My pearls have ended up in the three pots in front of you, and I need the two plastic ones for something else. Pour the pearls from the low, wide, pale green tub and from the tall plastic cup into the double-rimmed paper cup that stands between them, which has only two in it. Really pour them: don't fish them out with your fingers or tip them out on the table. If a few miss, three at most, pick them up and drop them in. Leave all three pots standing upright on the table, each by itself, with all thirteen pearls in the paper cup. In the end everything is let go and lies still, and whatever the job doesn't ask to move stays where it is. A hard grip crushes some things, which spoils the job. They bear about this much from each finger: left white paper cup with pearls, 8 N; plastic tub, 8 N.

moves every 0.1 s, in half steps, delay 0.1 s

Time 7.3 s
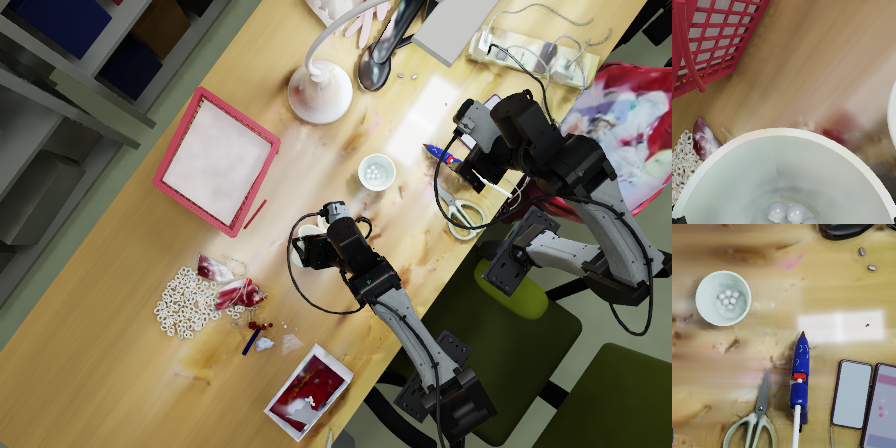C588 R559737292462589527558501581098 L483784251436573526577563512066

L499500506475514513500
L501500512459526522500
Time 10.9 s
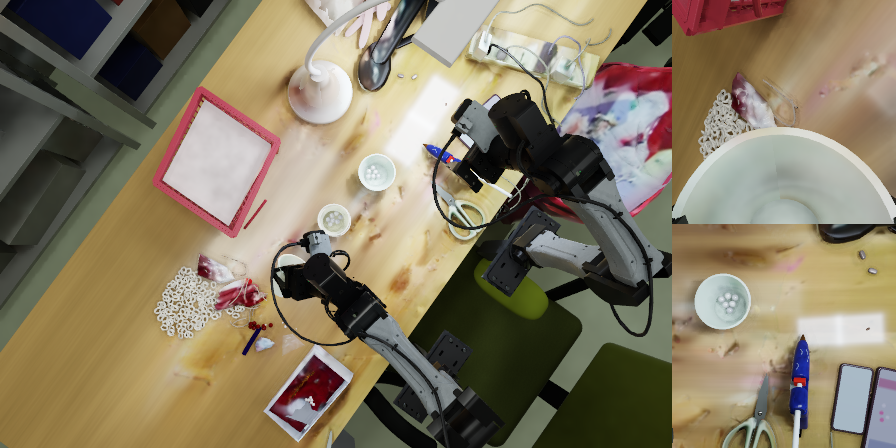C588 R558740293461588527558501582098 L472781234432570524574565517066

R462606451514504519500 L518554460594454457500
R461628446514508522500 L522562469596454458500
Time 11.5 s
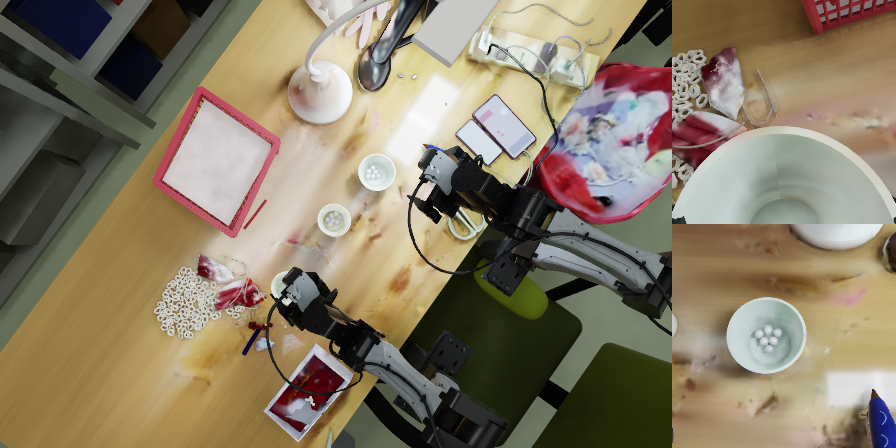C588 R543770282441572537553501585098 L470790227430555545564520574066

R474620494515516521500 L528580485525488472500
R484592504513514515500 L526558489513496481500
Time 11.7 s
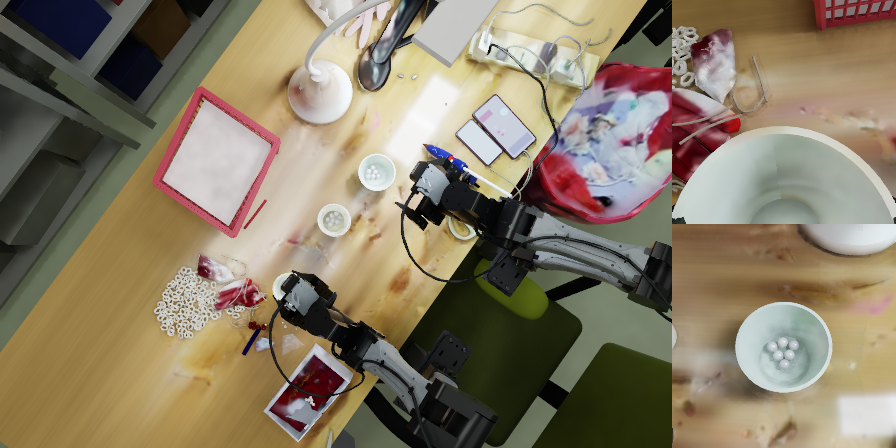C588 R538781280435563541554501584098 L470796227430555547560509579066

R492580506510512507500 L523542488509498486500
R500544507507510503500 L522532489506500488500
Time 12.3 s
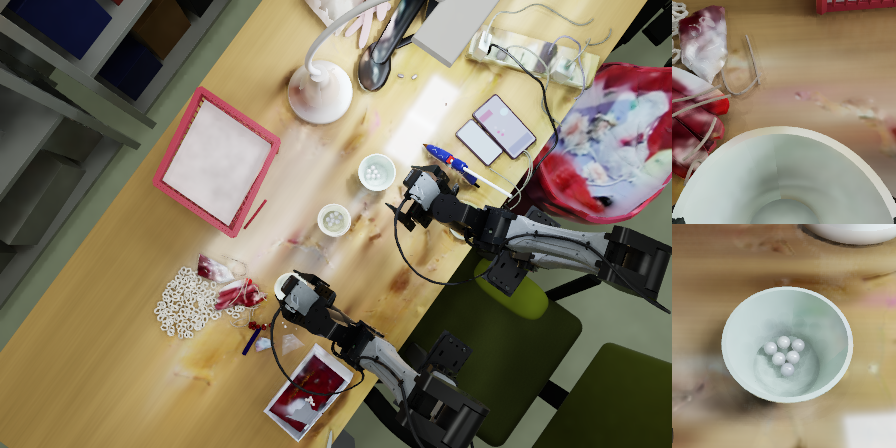C588 R536793280433558547557500582098 L471800227431555547559504581066

R501496502 L521522488503500490500
L517516493503500493500
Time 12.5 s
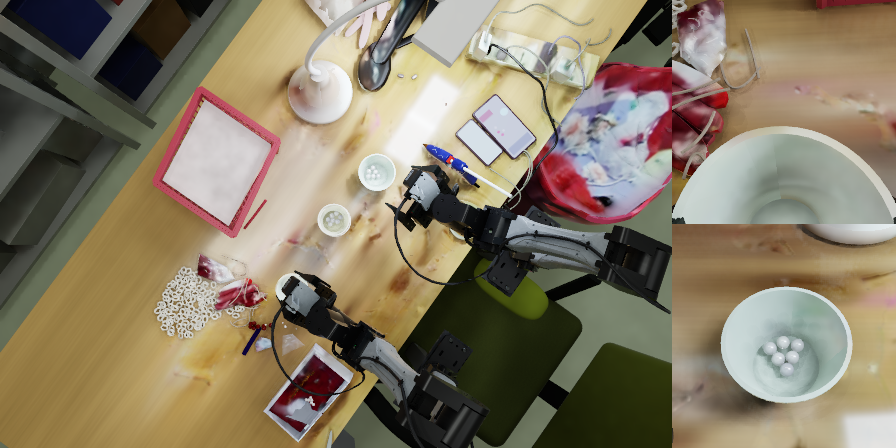C588 R536793281433558547558500582098 L472801226432556547559503581066

L508506497
L504500499
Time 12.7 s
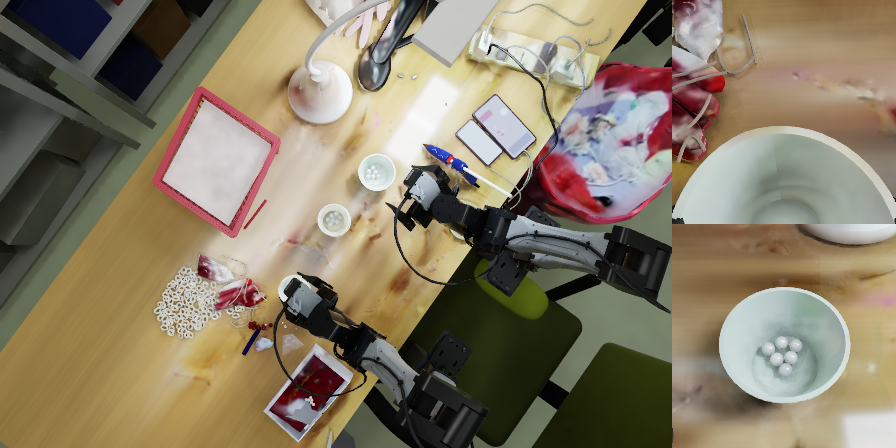C588 R536793281434558548558500581098 L473802225433557548559501581066

hold
hold
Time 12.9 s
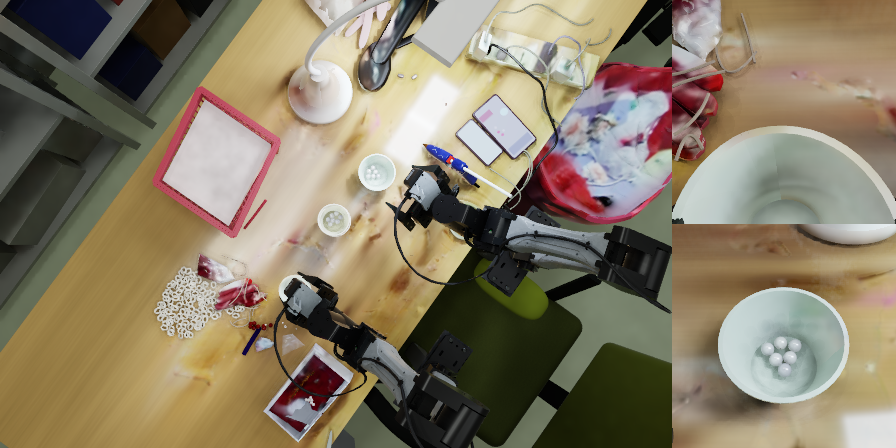C588 R536793281434558548559500581098 L473802226434557548559501581066

hold
hold
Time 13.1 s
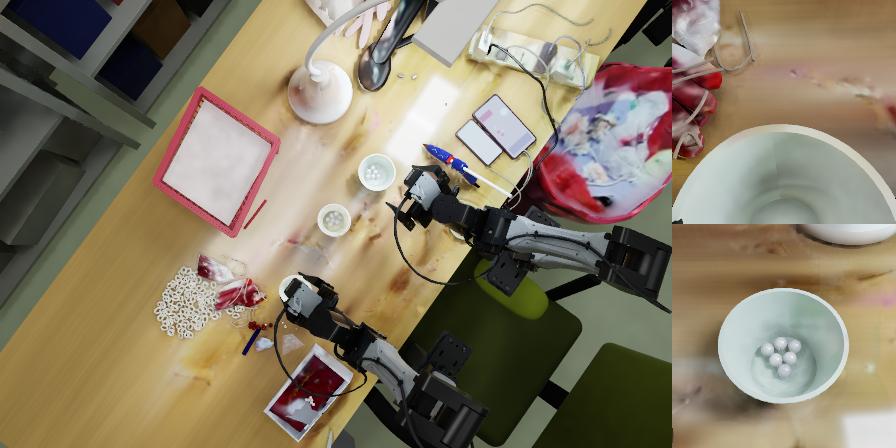C588 R536793281434557548559500581098 L473803225434558548559500581066

hold
hold
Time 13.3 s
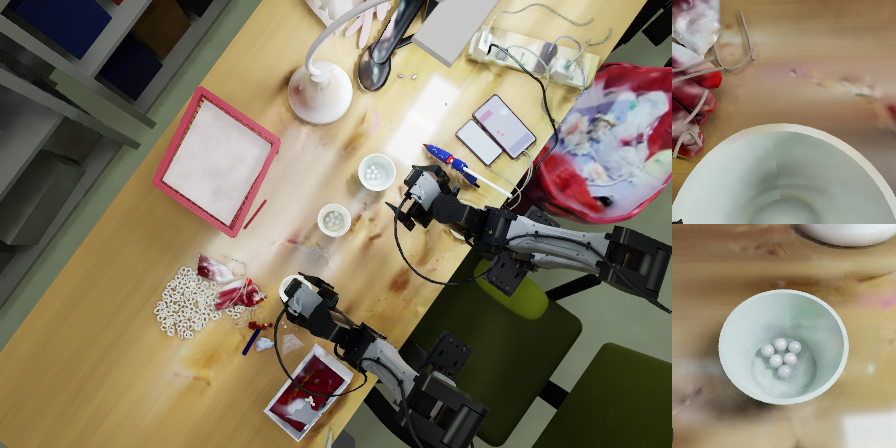C588 R536792281434557548559500581098 L473803225434558548559500581066

hold
R487514509 L498496501501500502532
R472526520 L497498500501500502532
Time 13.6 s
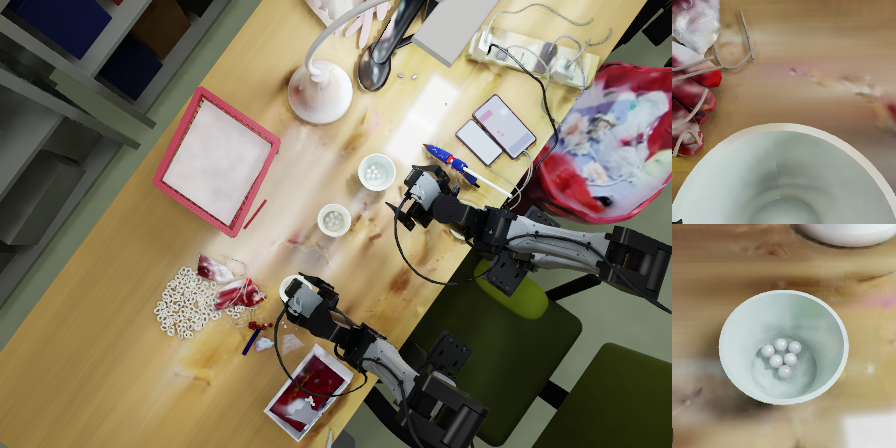C588 R535792281433556548559500581098 L474803225434558548559500581074

R457552533 L507484493501500502517
R444564542 L518474484
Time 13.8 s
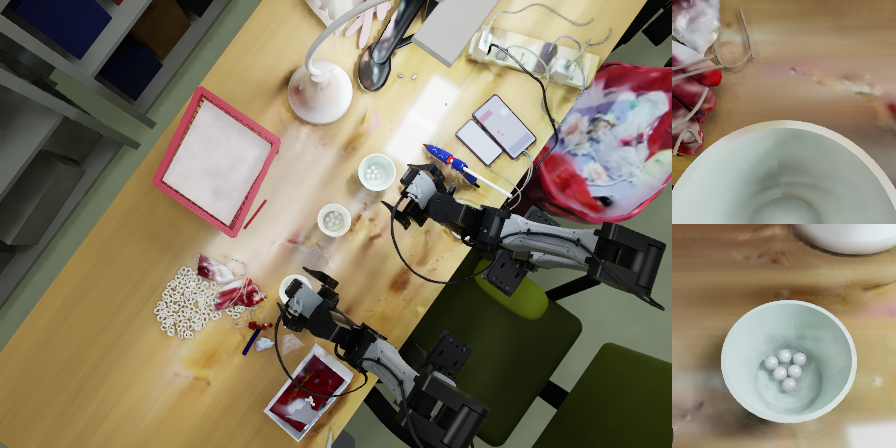C588 R533794282433556549559501581098 L474803225434558548559500581097

R441554545 L539440465
R442538542 L553412450
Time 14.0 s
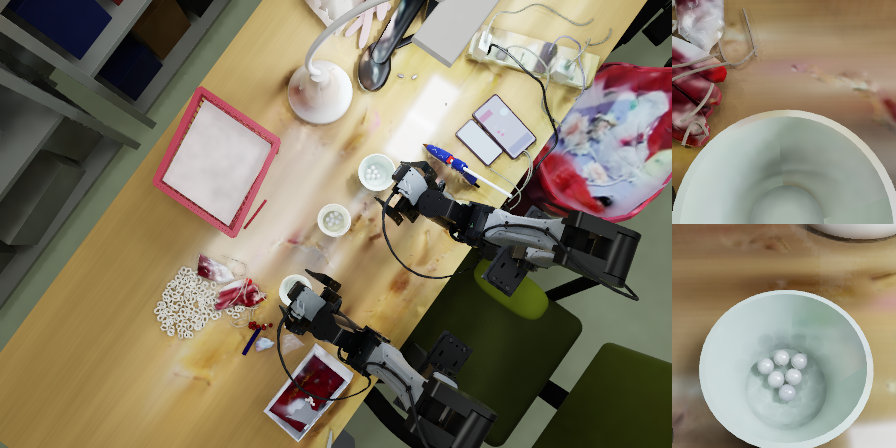C588 R529801285434557549560500580098 L476800223434559547559500581097

R450522533 L552384443502502506500
R461516528 L544374444504504509500
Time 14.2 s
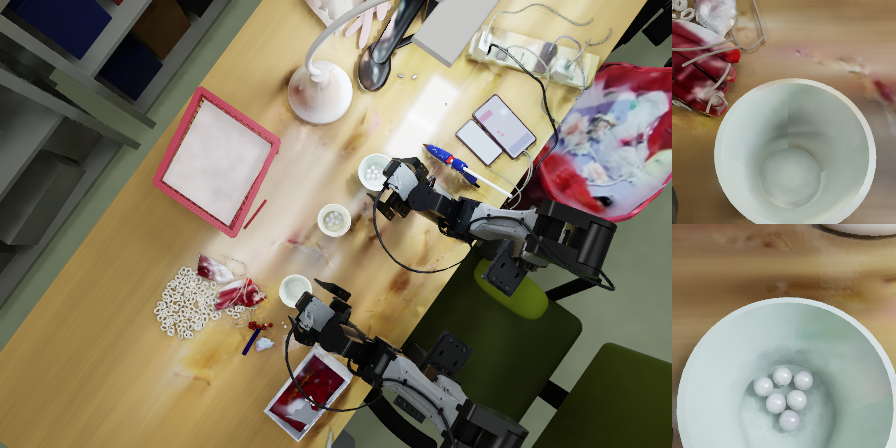C588 R525804288435558549560500580098 L482794217435560546557499582097

R471508521501496502495 L532372442501506509500
R477504519501498502495 L516354447504508512500
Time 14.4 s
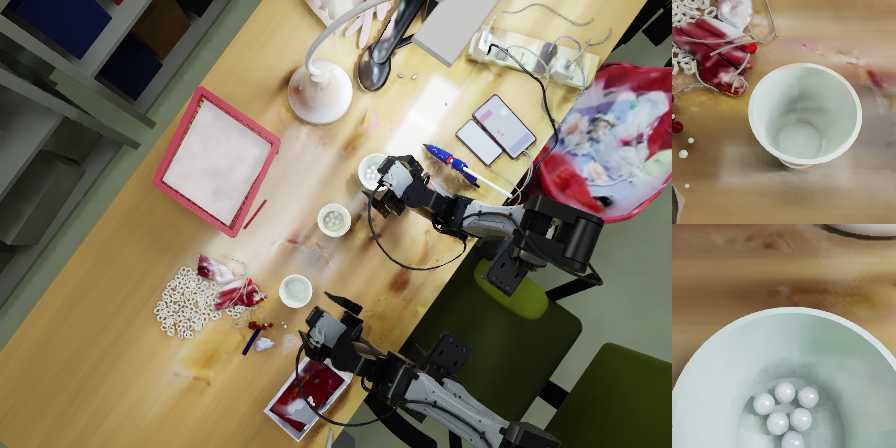C588 R523806289435558549560500580097 L488787210436562545556498583097

R482500516501498502495 L498336450504510516500
R483496514502498503495 L494338447503512518500
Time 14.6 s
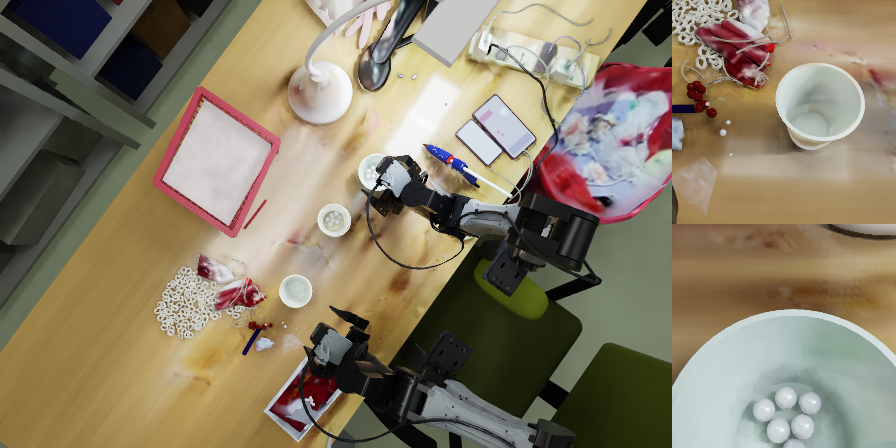C588 R523807289435558549559500580093 L490777204435562544554497584097

R485496513502498503495 L488366459502514516500
R487496512501498502495 L486390471502516516500
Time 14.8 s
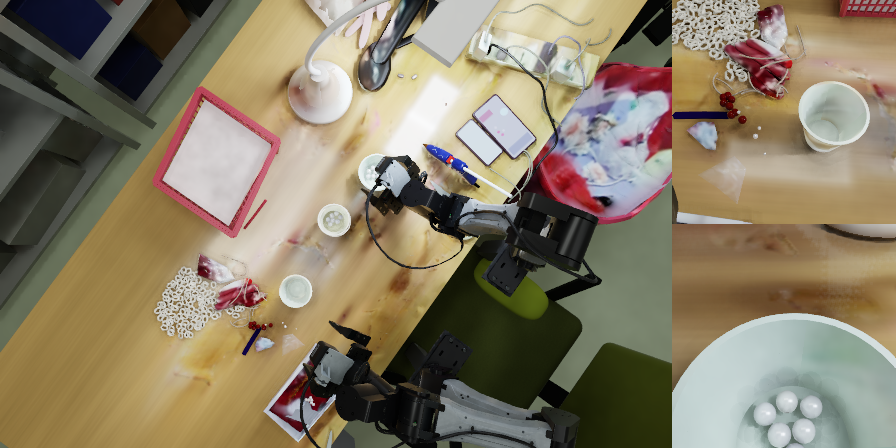C588 R522807289434558549559500580089 L489766197434561543553497585097

R489500513500498500495 L490428493499518513500
R488498511500498500495 L492454506500516510500
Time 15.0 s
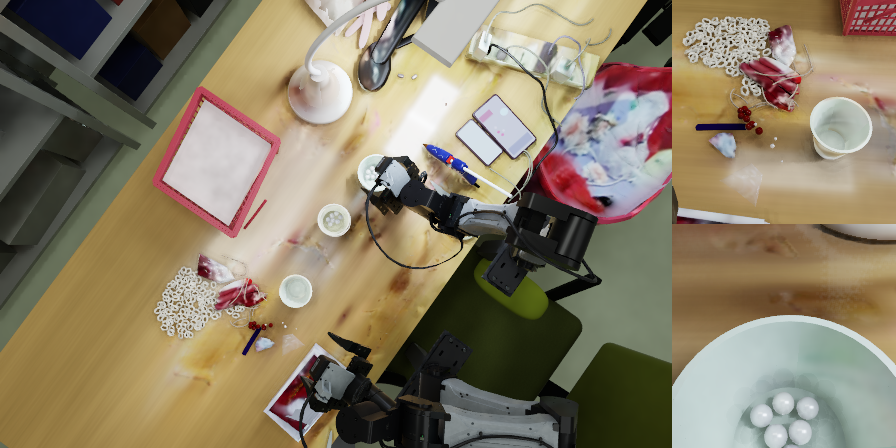C588 R522806290434557549560500580086 L489758194432559544554498584097

R491500509500498500495 L494474512499514506500
R495500504 L493478507499508506500
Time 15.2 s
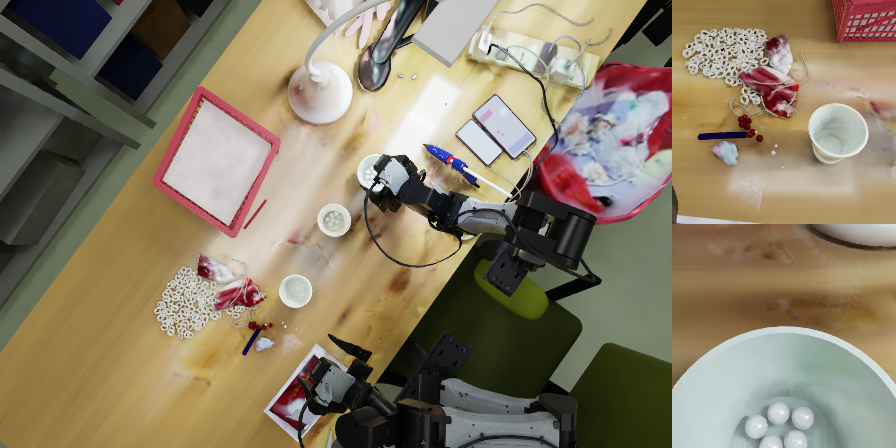C588 R521806291434557549559500580082 L489757194433558547556498583097

L492476506499506506500
L492476506497506507500
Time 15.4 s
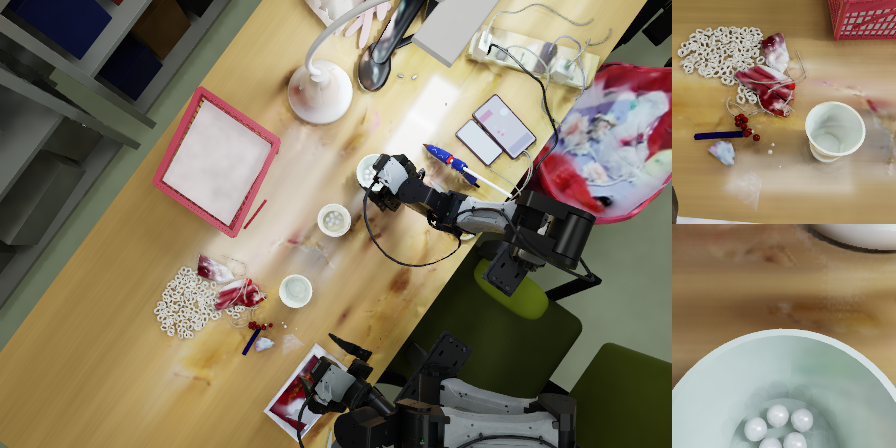C588 R521806291434557549559500581081 L489757195434558547557498582097

L494482505499504506500
L497490502
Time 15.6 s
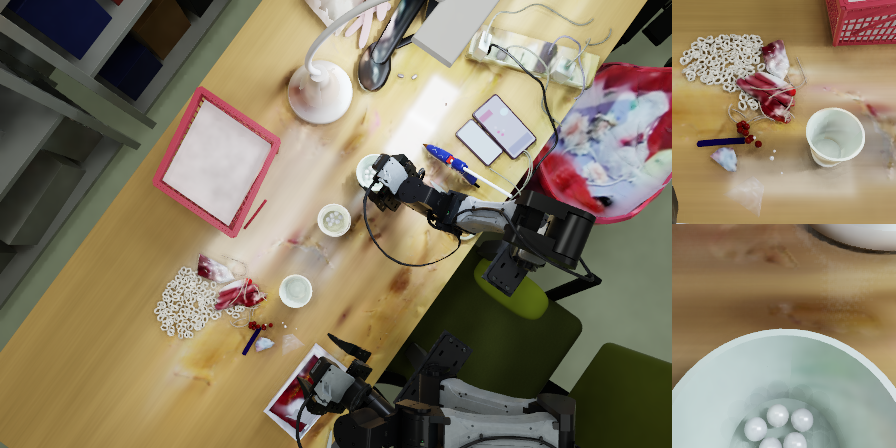C588 R521806291433557548559500581081 L488755195433557548558500581097

L498496501
L498496501
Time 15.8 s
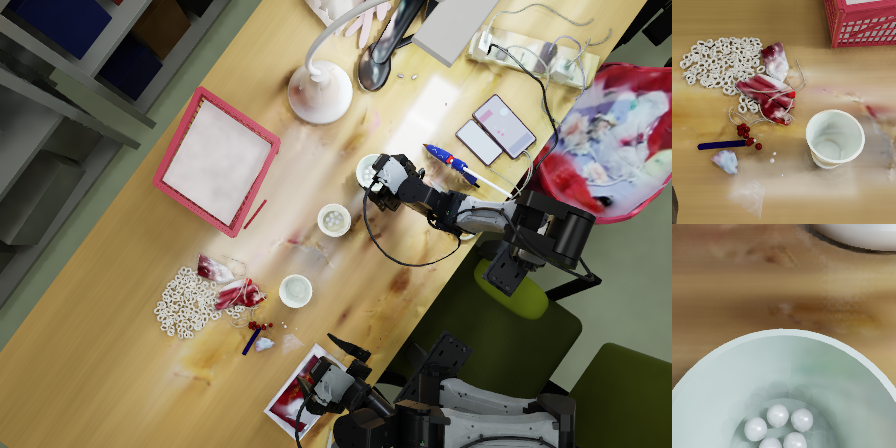C588 R521806291433557548559500581081 L488754195433556548559500581097

hold
hold
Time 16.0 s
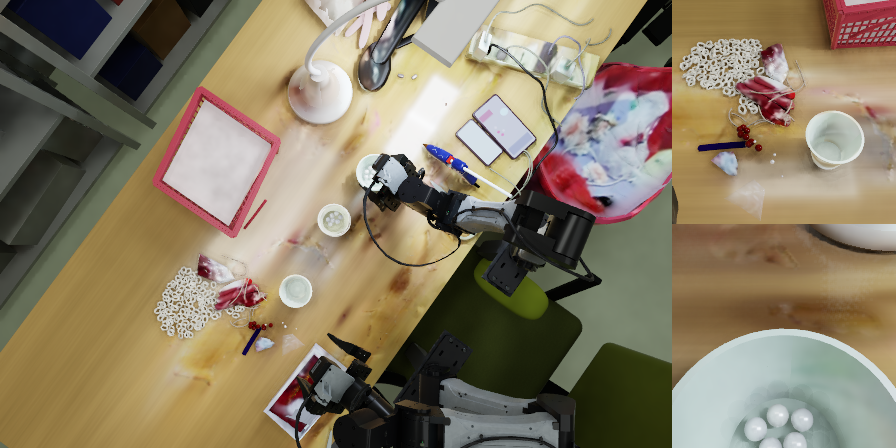C588 R520806291434557548559500581081 L488754195433556549559500581097

R500492500502500503495
R500482500505500506495
R500458500507500510495
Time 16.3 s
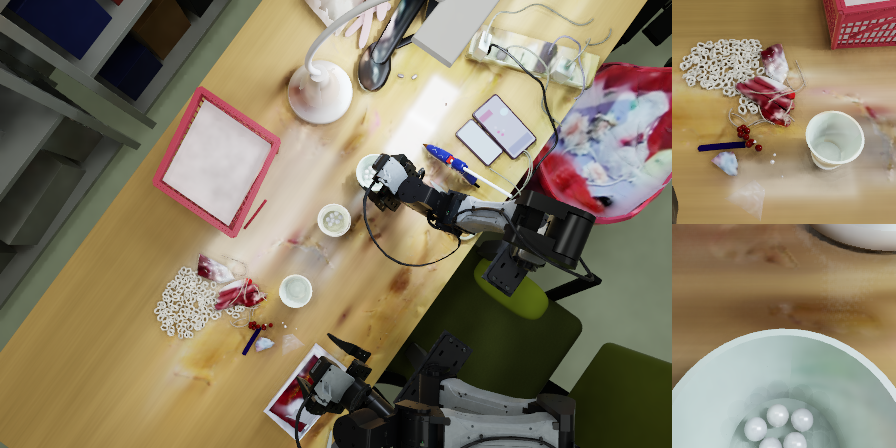C588 R520806291433557548559500581081 L488754195433556549559500581097

R500436497509500513509
R493412490518488497500
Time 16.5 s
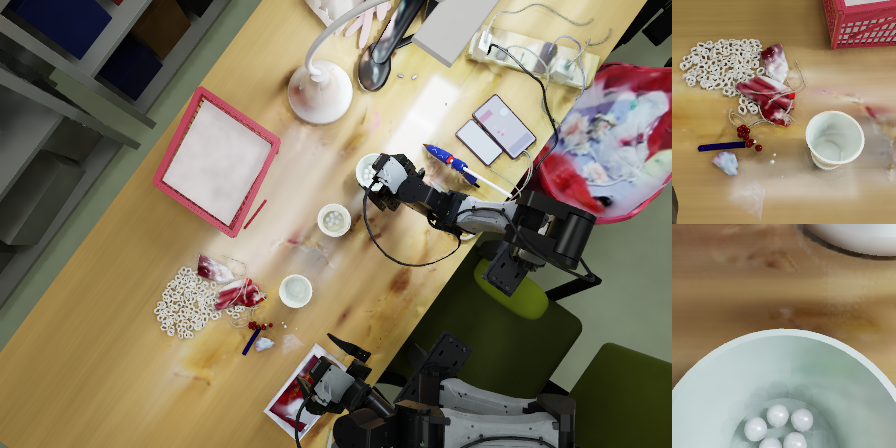C588 R520804291433556549559500581081 L488754195433556549559500581097

R486400483525478477500
R468398483534470465500
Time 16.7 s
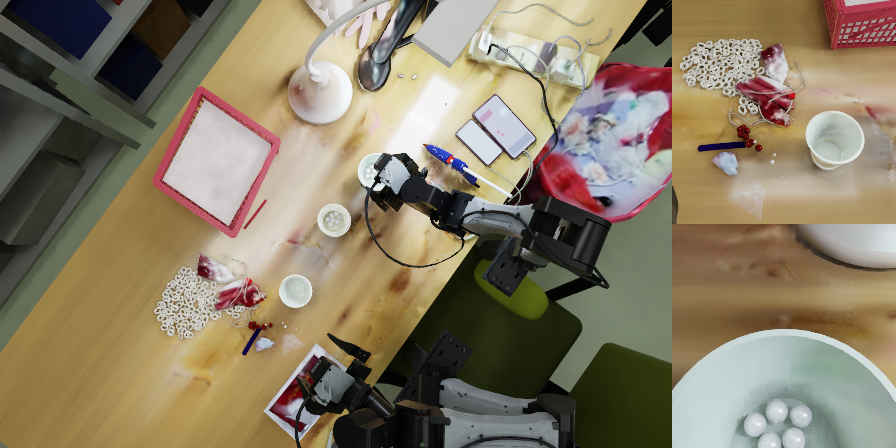C588 R522801290435559548556496582081 L488754195433556549559500581097

R452394481542462462500
R451412476544460458500
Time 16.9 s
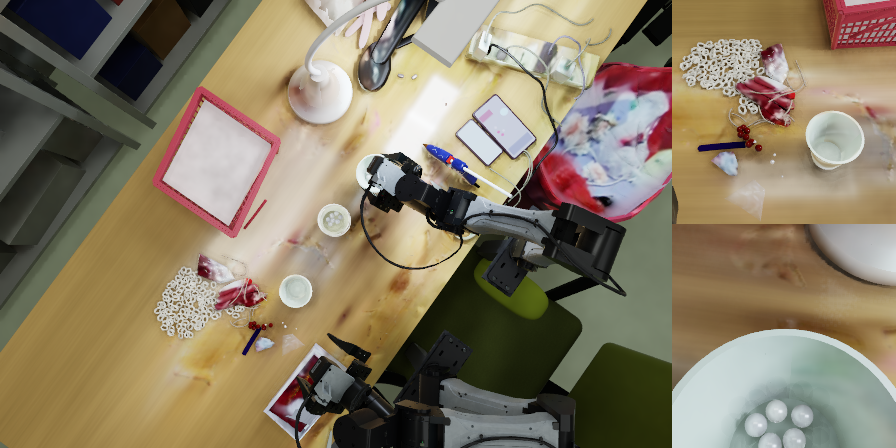C588 R520795289439565545548485587081 L488754195433556549559500581097

R454426474546460455500
R453436472548460453500
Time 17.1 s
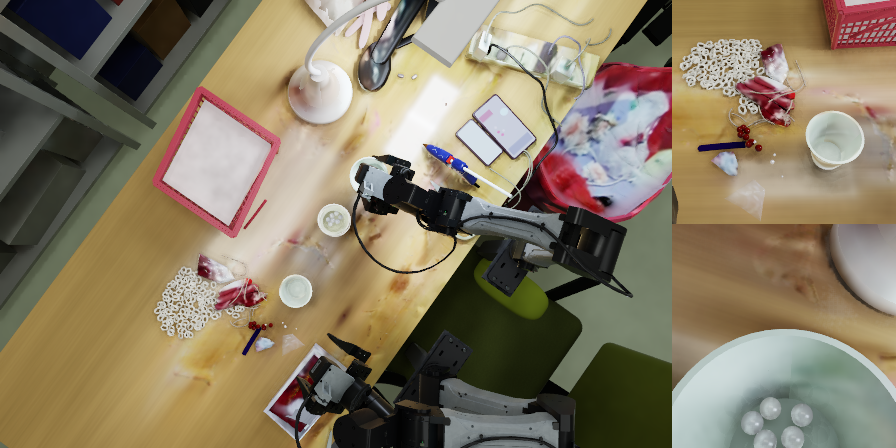C588 R516789286443569544534472589081 L488754195433556549559500581097

R453450472548460451500
R460466475546464455500
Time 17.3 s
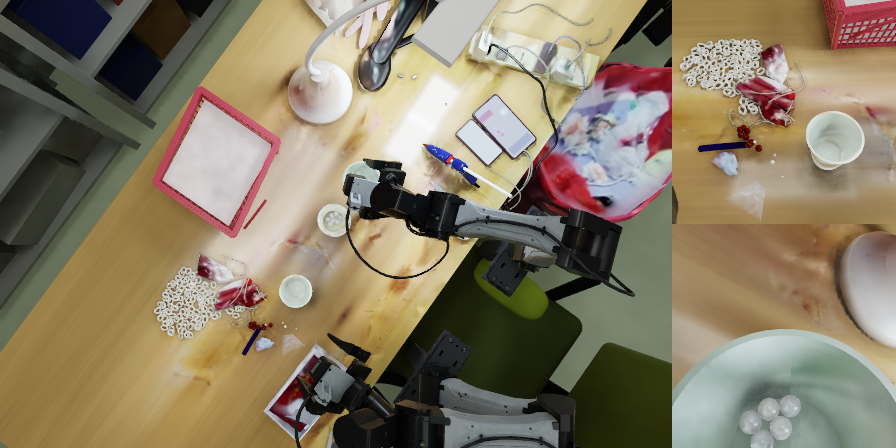C588 R513785283447572544519459589081 L488754195433556549559500581097

R463470480544468461500
R472476485536476472500
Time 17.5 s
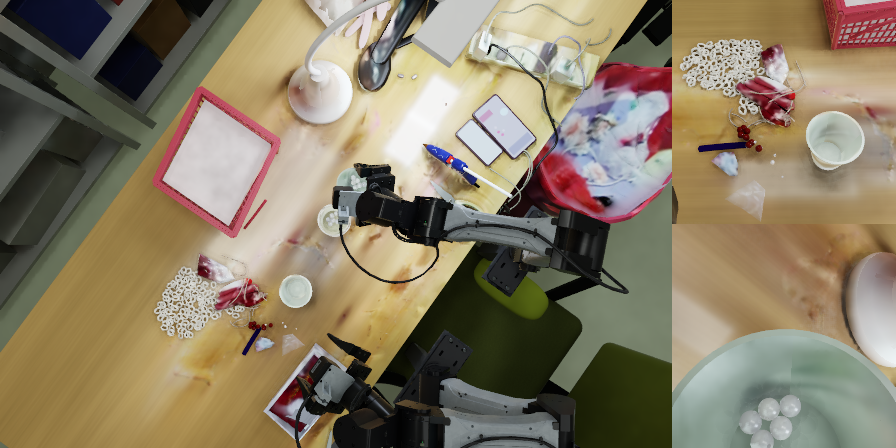C588 R510783281452575546504449586081 L488754195433556549559500581097

R479480491529482479500
R488484497521490488500
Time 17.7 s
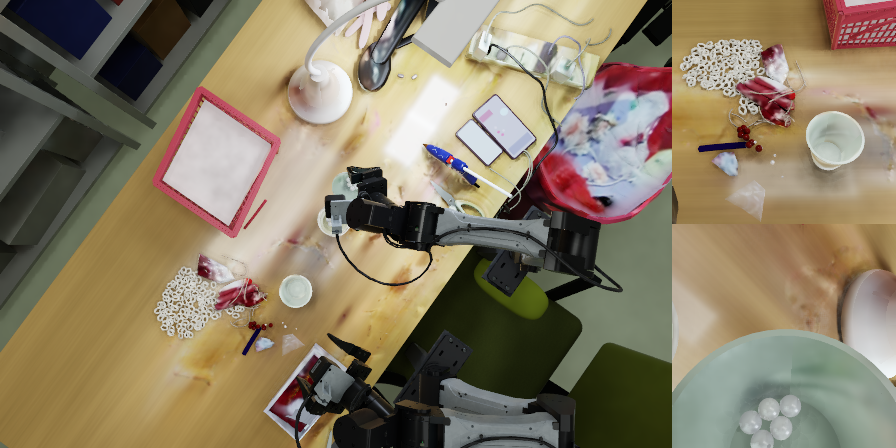C588 R508782280455575548494443582081 L488754195433556549559500581097

R493486497514496495500
R495488496509498499500
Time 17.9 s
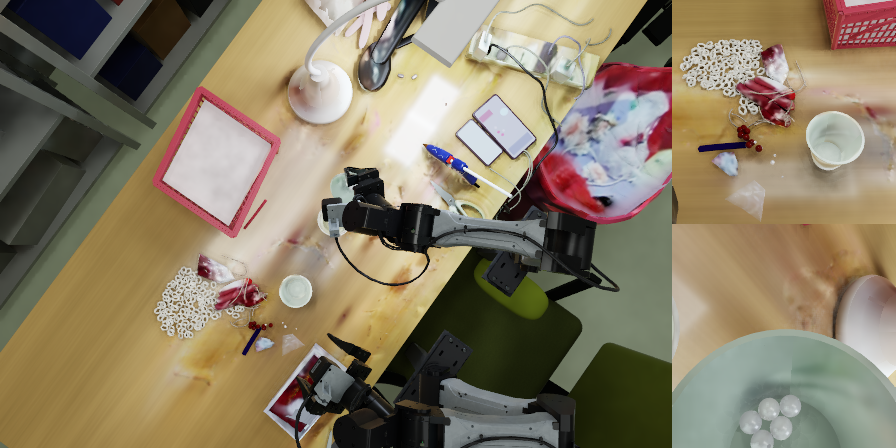C588 R507782280456575550489440580081 L488754195433556549559500581097

R495488496507498500500
R494488495506500501500
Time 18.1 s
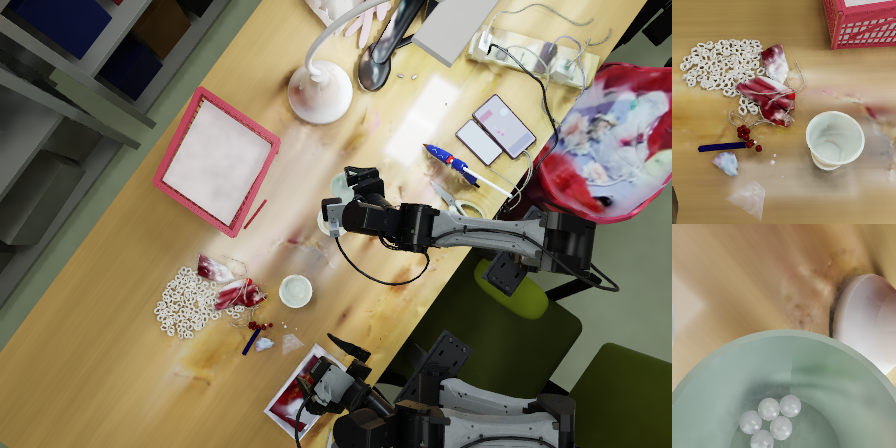C588 R507782280457574551489440579081 L488754195433556549559500581097

R494490495
R496492495
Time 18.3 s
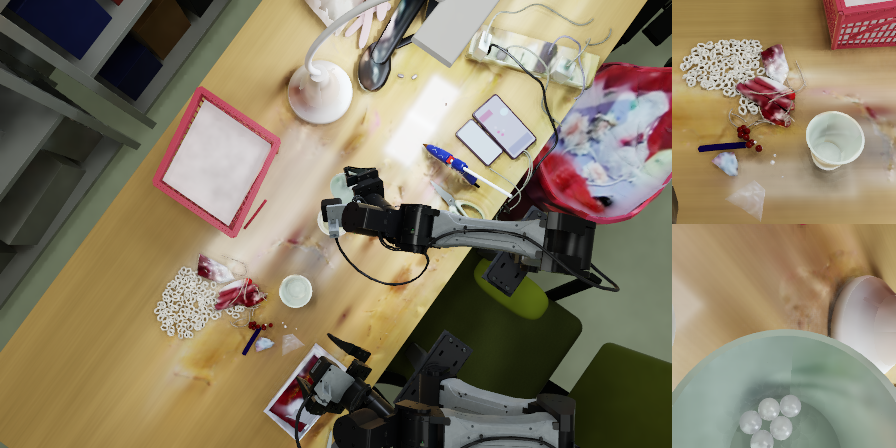C588 R507781280456574551488439578081 L488754195433556549559500581097

R499496498
hold
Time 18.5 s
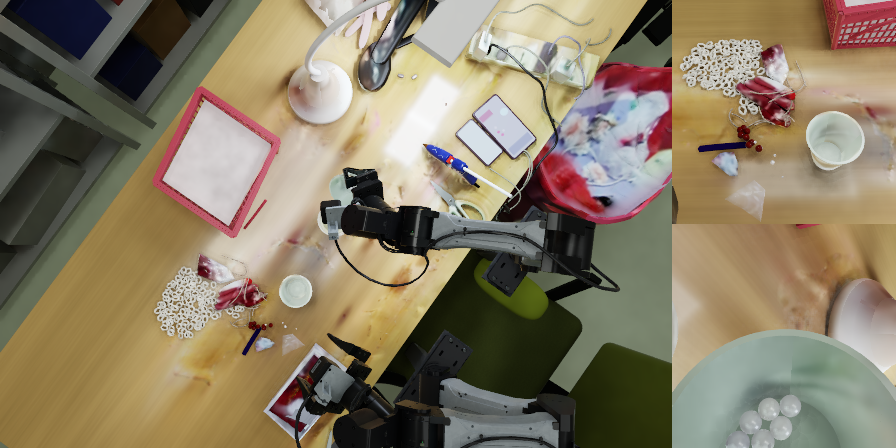C588 R506781279456573552488438578081 L488754195433556549559500581097

hold
hold
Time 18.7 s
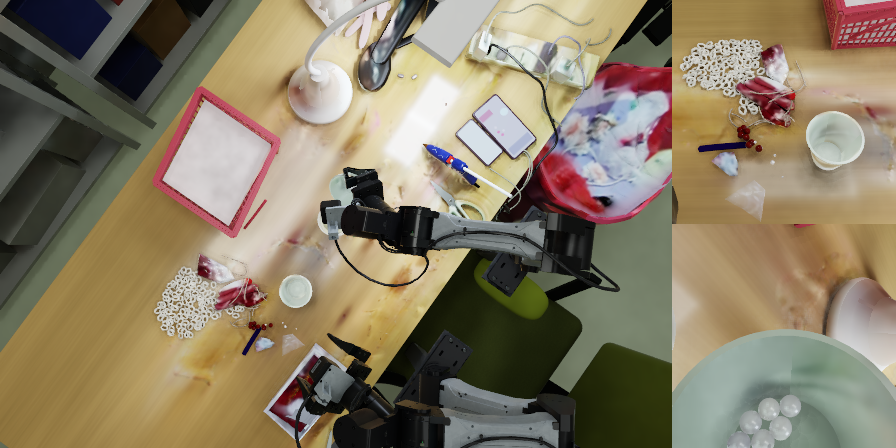C588 R506780279456573553488438577081 L488754195433556549559500581097

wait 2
R496500498510492490500
R490498497519484479500
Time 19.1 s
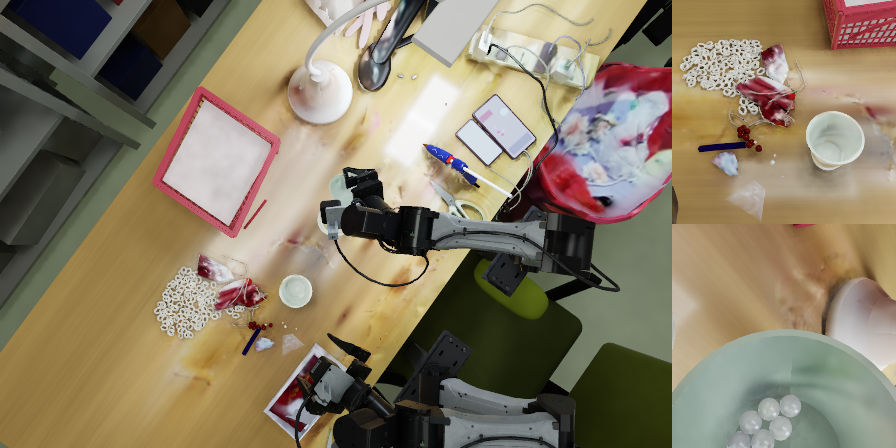C588 R506780279456573553488437577081 L488754195433556549559500581097

R486498495534474465500
R484498494546466457500
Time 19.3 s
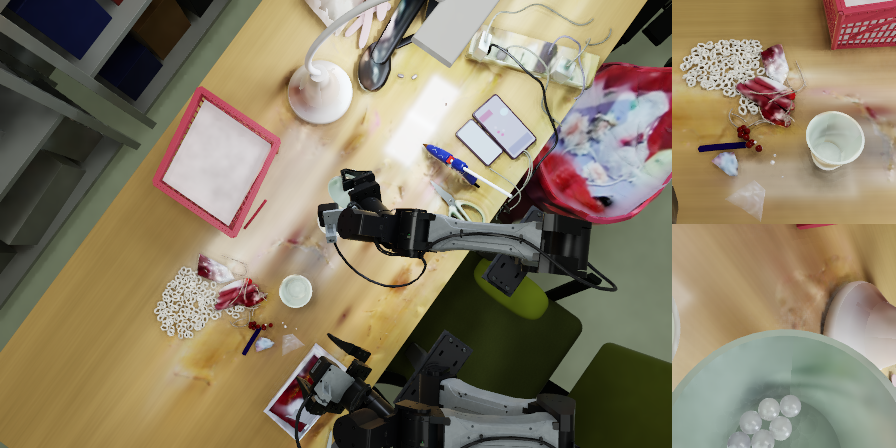C588 R505780278458573554482435574081 L488754195433556549559500581097

R485498496551464454500
R489496498555464453500
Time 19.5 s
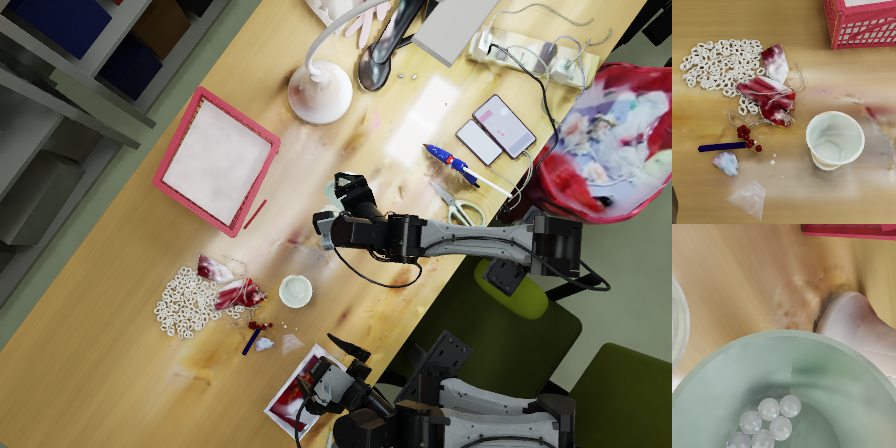C588 R503780277460571558469430564081 L488754195433556549559500581097

R493496500553468457500
R496496501552472460500
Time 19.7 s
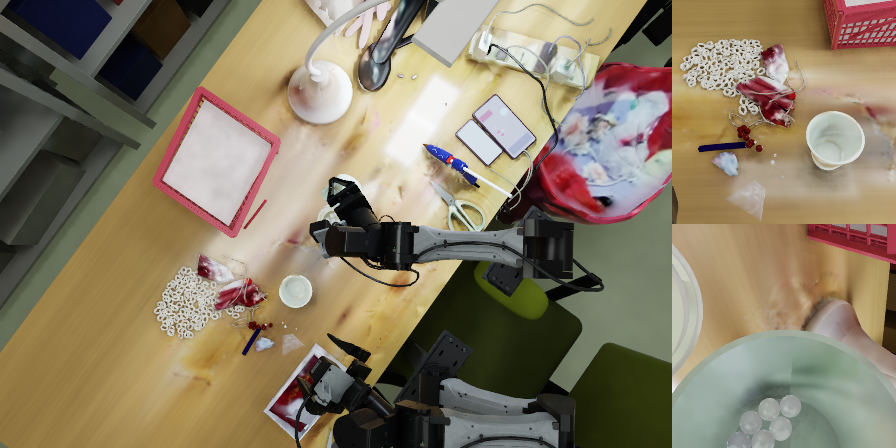C588 R502781276462568563456427552081 L488754195433556549559500581097

R497492502545478467500
R500492503539482472500
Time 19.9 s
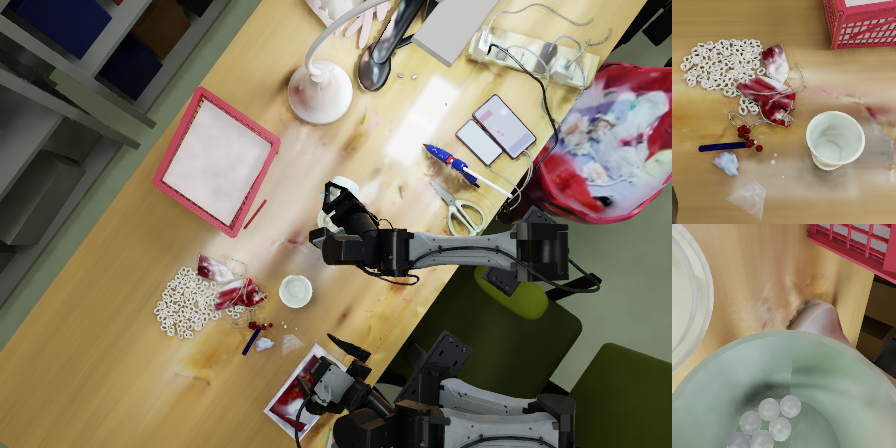C588 R501781275463563568446425540081 L488754195433556549559501581097

R501494504532486477500
R502498503526488479500
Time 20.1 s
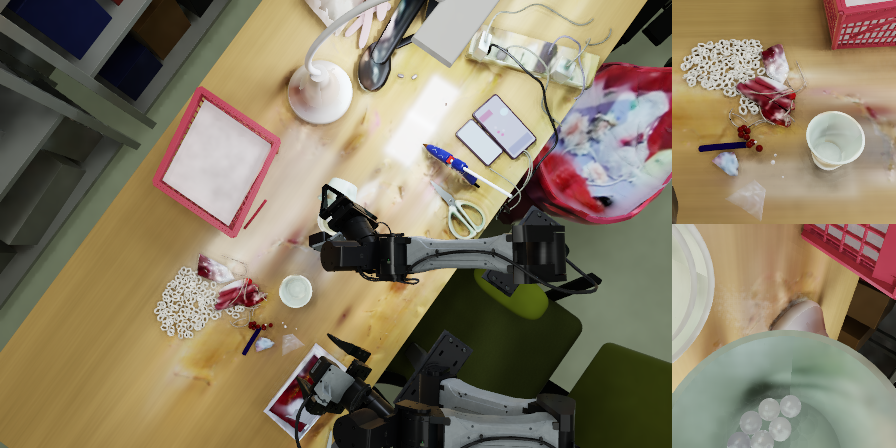C588 R500780275463558572441425530081 L488754195433556549559501581097

R506504501525490480500
R506506501523490481500
